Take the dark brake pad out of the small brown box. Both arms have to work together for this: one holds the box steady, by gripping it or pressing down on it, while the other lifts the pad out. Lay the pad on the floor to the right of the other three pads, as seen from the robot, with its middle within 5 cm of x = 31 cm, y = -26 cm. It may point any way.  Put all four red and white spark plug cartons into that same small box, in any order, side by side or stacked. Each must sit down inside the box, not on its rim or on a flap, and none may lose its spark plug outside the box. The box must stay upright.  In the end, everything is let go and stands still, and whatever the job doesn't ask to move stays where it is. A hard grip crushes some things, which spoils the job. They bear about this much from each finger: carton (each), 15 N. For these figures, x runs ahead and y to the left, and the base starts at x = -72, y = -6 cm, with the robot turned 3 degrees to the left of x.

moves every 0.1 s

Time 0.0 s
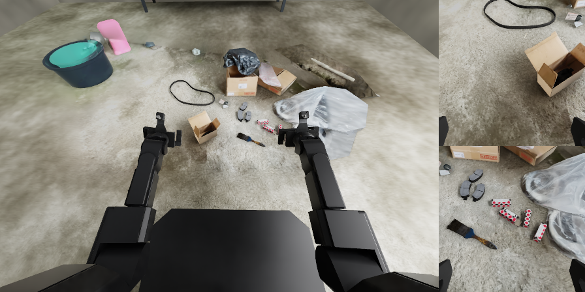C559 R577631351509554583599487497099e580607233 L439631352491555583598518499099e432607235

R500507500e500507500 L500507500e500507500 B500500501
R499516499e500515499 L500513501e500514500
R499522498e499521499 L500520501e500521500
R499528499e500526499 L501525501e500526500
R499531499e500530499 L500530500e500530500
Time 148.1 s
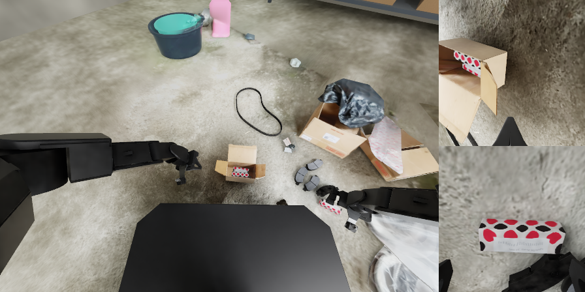C559 R631676279505600505413502549098e632552262 L477653316558582497418558503000e405556289

R494501505
R494501503
R496501502
R498500501
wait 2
R499506501
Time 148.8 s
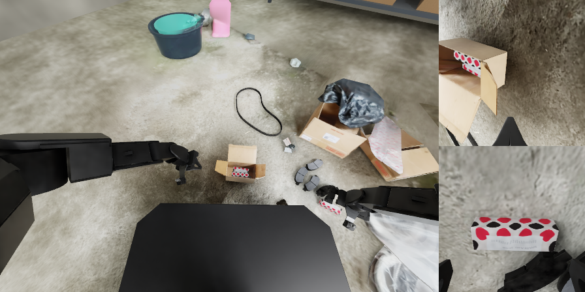C559 R630676280504600506413501550098e632553262 L477653316558582497418558503000e405556289

R498511501500502500500
R498513502
R502512497
R506510495
R508509497
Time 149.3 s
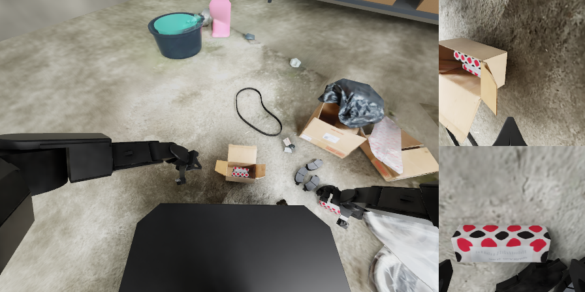C559 R628680281504600507414500551098e629556264 L477653316558582497418558503000e405556289

R505509498500501499500
R504509497
R505506496
R506504496
R505502497
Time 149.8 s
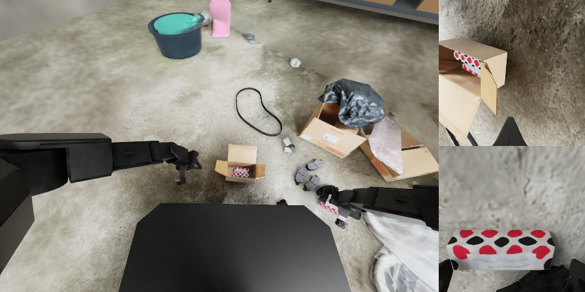C559 R628683281504600507414499552098e627559264 L477653316558582497418558503000e405556289

R504502497
R503502497
R503502497
R503502497
R502501498
hold
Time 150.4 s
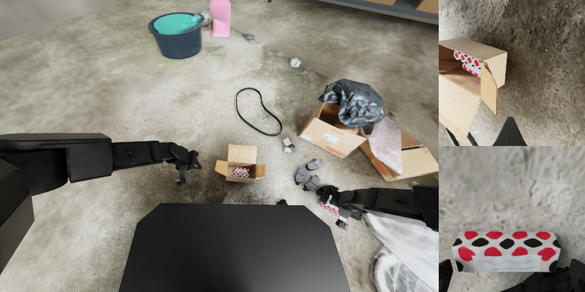C559 R629683281504600507415500552098e627559264 L477653316558582497418558503000e405556289

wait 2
R501502499
R502504498
R502507498
R501508498
R500506500
R501506500
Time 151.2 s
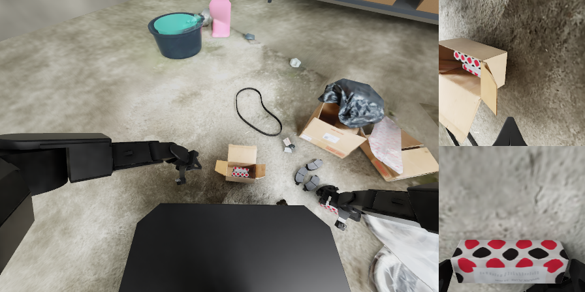C559 R629686280504600507414500552098e626561264 L477653316558582497418558503000e405556289

R501507501
R501507500
R500504500
hold
hold
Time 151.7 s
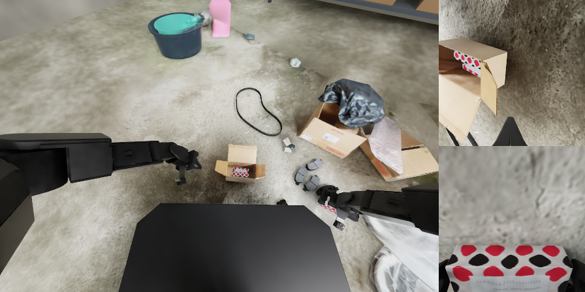C559 R629687280504600507414500552099e624563264 L477653316558582497418558503000e405556289

hold
R501500500500500500495
R501500500500500500495
R501500500500500500495
R502500500500500500495
R502500500500500500495
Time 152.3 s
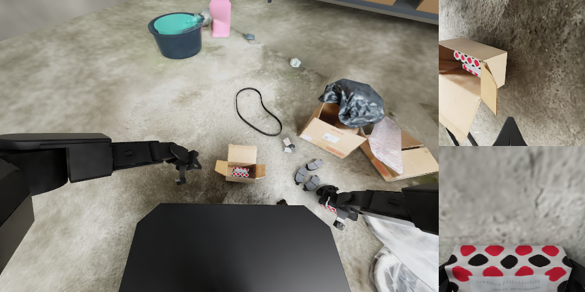C559 R629687280504600507414500552090e624563264 L477653316558582497418558503000e405556289

R502500500500500499495
R501500500500500500495
R499500500500500500495
R501500500500500500495
hold
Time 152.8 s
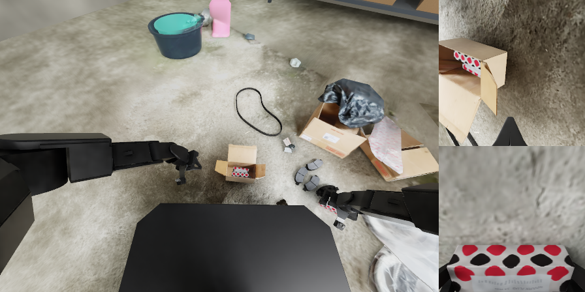C559 R629687280504600507415500552087e624563264 L477653316558582497418558503000e405556289

R500501500500500500509
hold
hold
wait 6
R501494499
R501488499
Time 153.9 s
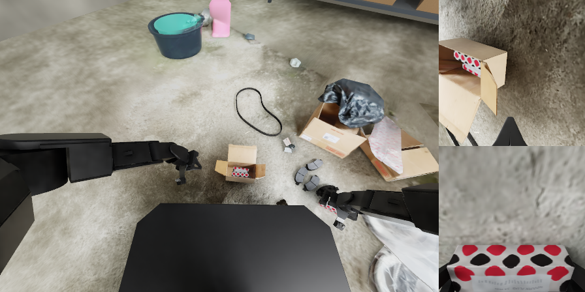C559 R629687279504600506415501552087e625562264 L477653316558582497418558503000e405556289

R497477501
R497467504
R485456517502498502500
R473451522501496502500
R454455530501494504500
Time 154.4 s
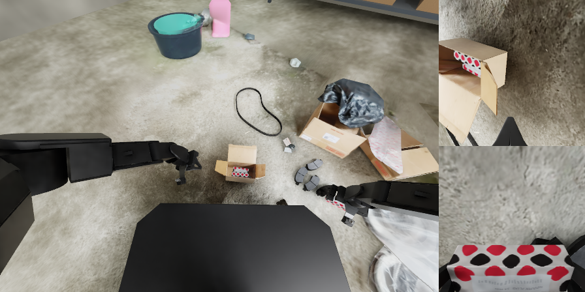C559 R627670284507600505415504552087e633549263 L477653316558582497418558503000e405556289

R444461534502492504500
R438469534501491504500
R437473535501491504500
R432478538502490504500
R427479539502490505500
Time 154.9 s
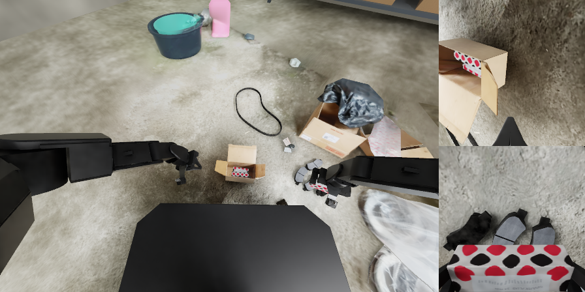C559 R604657298506600504410504543087e630543272 L477653316558582497418558503000e405556289

R427481536502490504500
R430481534502490503500
R429484530502490503500
R428486528502491503500
R427489524501491503500
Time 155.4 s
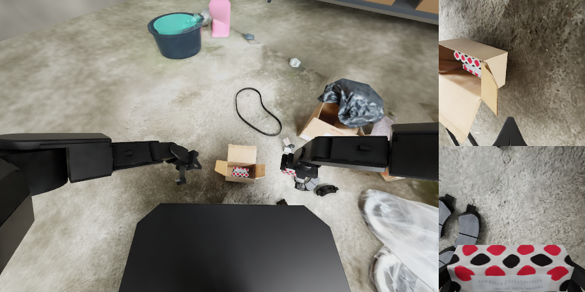C559 R575651312505600506405503530087e615547287 L477653316558582497418558503000e405556289

R428491523501491503500
R430494522501492502500
R435498522502493501500
R436503519502493501500
R437506516502493500500
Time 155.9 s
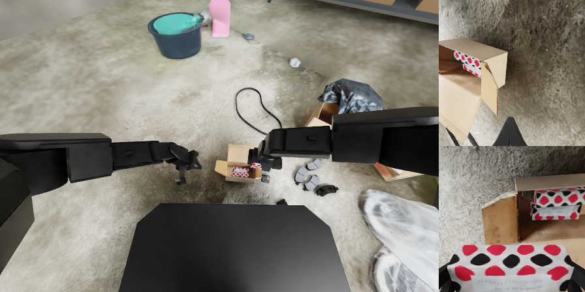C559 R541651319501600506402500518087e593554299 L477653316558582497418558503000e405556289

R448517513502494500500
R460527509501495499500
R481535505500497497500
R489539500500498497500
R497524501501500497500
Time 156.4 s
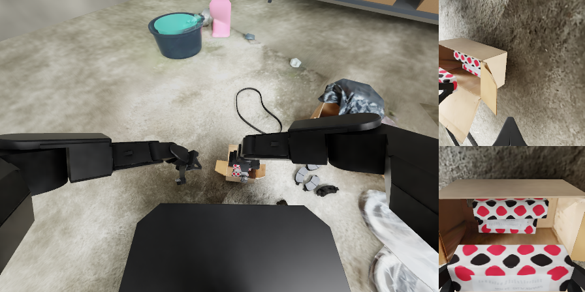C559 R525664323499600507401498512087e573561302 L477653316558582497418558502000e405556289

R502508502
R501500503
R500499503
R500499503
R500499503
R500499503
R500499503
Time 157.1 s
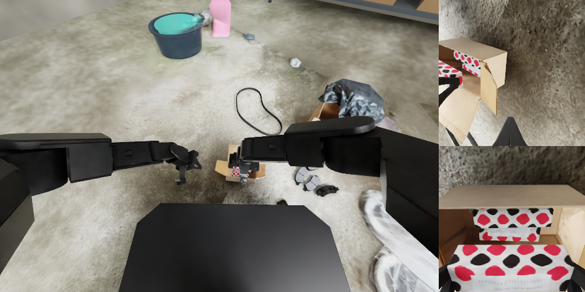C559 R525666322500600506401500512087e572563301 L477653316558582497418558503000e405556289

R499498503
R499499502
R498500501
R498500499
hold
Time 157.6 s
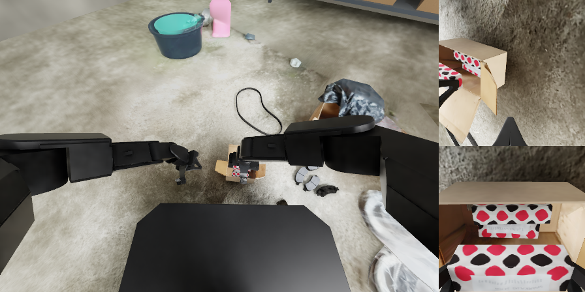C559 R525665323501600507401500512087e571562301 L477653316558582497418558503000e405556289

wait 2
R499510504
R498520508500501500500
R501525508
R504525503
R507519497
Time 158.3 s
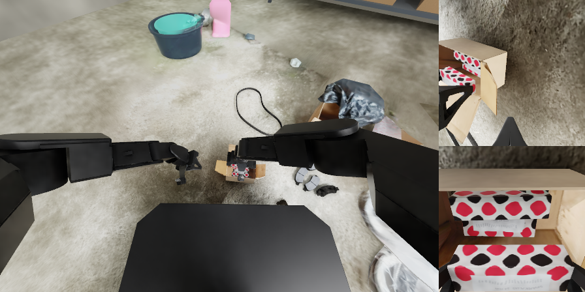C559 R524671327500600508401499512087e565565301 L477653316558582497418558503000e405556289

R507515497
R504514498
R503516497
R504512496
R505511497
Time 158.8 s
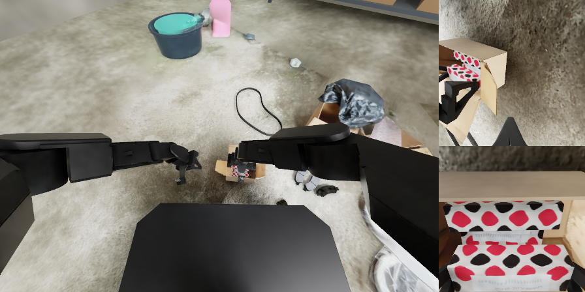C559 R524676327500600508401499513087e562567299 L477653316558582497418558503000e405556289

R504511497
R505513496
R505513496
R505512497
R505509496
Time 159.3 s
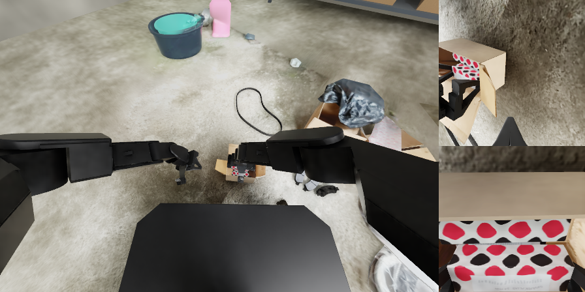C559 R524679328500600508401499513087e559569298 L477653316558582497418558503000e405556289

R505507495
R504506495
R505506495
R505506495
R504505496
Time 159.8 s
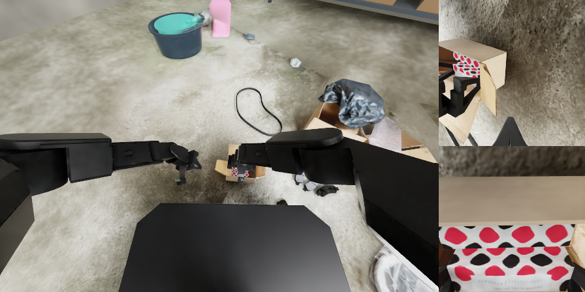C559 R525680327501600507401500513087e559569298 L477653316558582497418558503000e405556289

R503503498
R502501500
R502501500
hold
hold
R501501500500500500514
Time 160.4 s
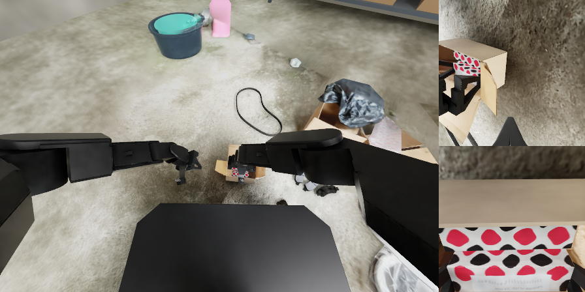C559 R525680327501600507401500513089e559570298 L477653316558582497418558503000e405556289

R501501500500500500513
R501500500500500500508
hold
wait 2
R497496499
R497491499
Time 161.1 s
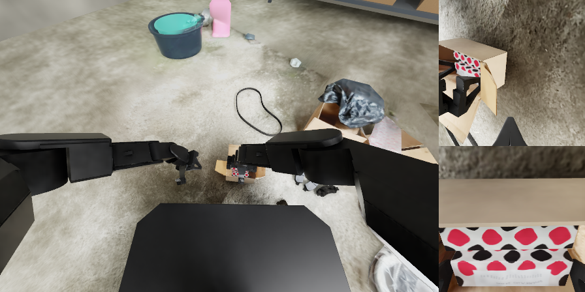C559 R525680326502600508401501513098e560569298 L477653316558582497418558503000e405556289

R495483494
R496476493
R495467495498500503500
R493461495497500504500
R494449498496499504500
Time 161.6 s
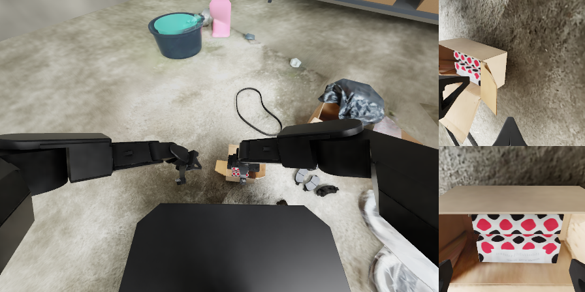C559 R526668322504600505401503513098e568563301 L477653316558582497418558503000e405556289

R499441500495499504500
R500445505497499504500
R499455504498500504500
R496476498498500504500
R495489497499499503500
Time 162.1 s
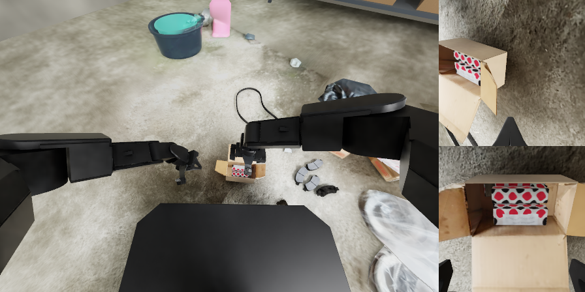C559 R528649324502600501401502512098e578551306 L477653316558582497418558503000e405556289

R497495498
R498497498
R498497498
R498497498
R499497499
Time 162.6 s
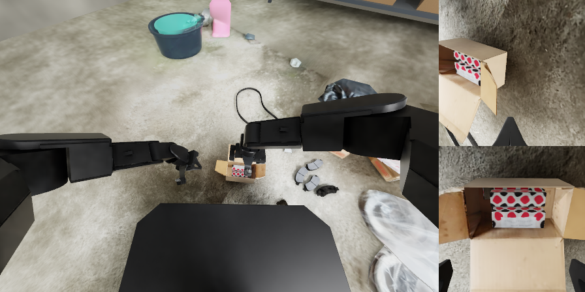C559 R527649322501600500401501512098e578551306 L477653316558582497418558503000e405556289

R499498501
R500498502
R499499502
R500499502
hold
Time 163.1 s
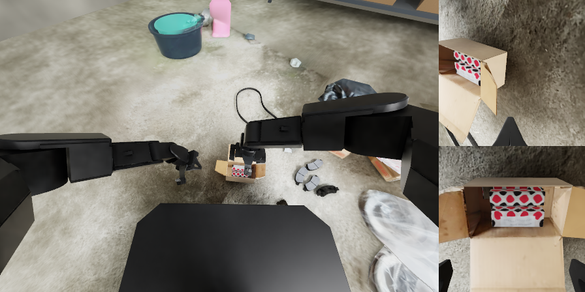C559 R527649323500600500401500512098e578551306 L477653316558582497418558503000e405556289

hold
hold
hold
hold
hold
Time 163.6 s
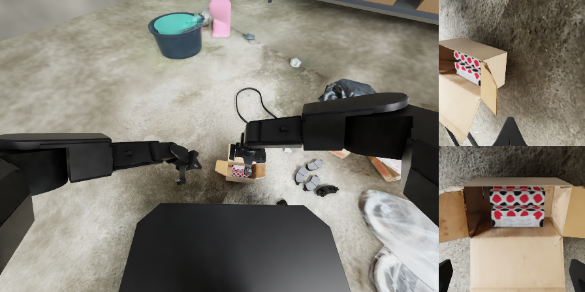C559 R527648323500600500401500512098e578551306 L477653316558582497418558503000e405556289

hold
hold
hold
hold
hold
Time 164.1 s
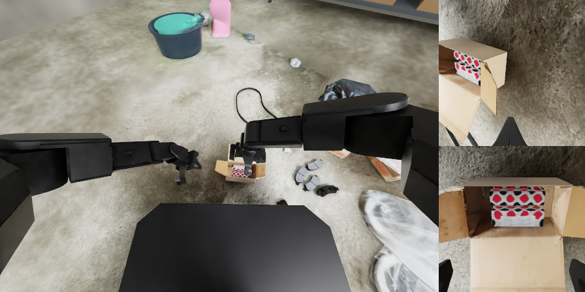C559 R527648323500600500401500512098e578551306 L477653316558582497418558503000e405556289

done
